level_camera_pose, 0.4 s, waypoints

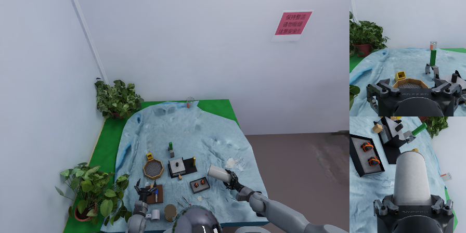R 321 1205 513, -42 47 77, 21 -78 59, 82. L -209 1163 474, 7 25 97, 100 0 -7, 102. Camera 1345, -2 75 67, 100 2 0
R580801378458547577521422559082 L448791369507525597600500493102

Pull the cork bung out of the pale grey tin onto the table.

R578797381444544570473410535040 L464790375526528592596500473102
